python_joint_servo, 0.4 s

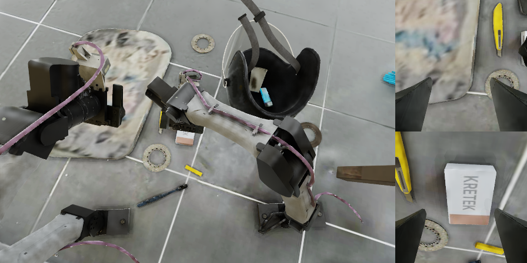R joints 50 126 103 -56 13 59, 296 33 55, 28 0 -96, -17 -98 -5, 87. L joints -16 71 66 -45 -1 -1, 302 223 210, 63 -16 -76, -26 -97 0, 73. Camera 66 3 728, 30 -3 -95, -3 -100 2
right.servo_j([0.873, 2.202, 1.799, -0.983, 0.219, 1.031])
right.gripper.move(0.087)
left.servo_j([-0.288, 1.244, 1.160, -0.787, -0.019, -0.022])
left.gripper.move(0.073)

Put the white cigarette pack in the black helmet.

right.servo_j([0.866, 2.236, 1.747, -0.945, 0.217, 1.024])
left.gripper.move(0.074)
